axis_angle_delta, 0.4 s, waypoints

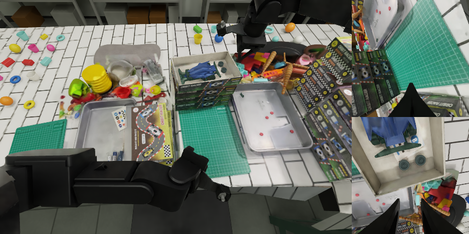R 670 -198 219, 14 1 -99, 99 -6 14, 30. L 341 -48 112, 55 -47 -69, -63 31 -71, 0. Base. Camera 220 23 580, 49 0 -87, 0 -100 -1

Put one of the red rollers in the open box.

right position: -6.2 -7.0 -1.5; rotation: 0.16 0.37 -0.92 7.2
left position: 0.0 0.0 0.0; rotation: -0.42 -0.05 -0.91 0.1
base: 0.0 0.0 -0.1
